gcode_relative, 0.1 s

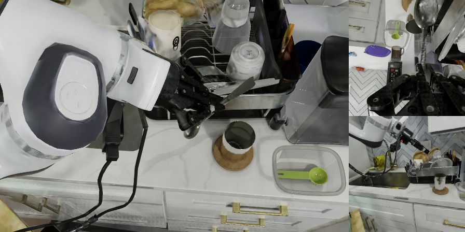R 561 -151 498, 54 -54 -65, 71 70 0, 11. Camera 313 -261 963, 35 29 -89, 64 -77 1

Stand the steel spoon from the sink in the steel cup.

G91 G1 X-0.2 Y0.8 Z-0.2 A0.0 B0.0 C0.0 S0.0
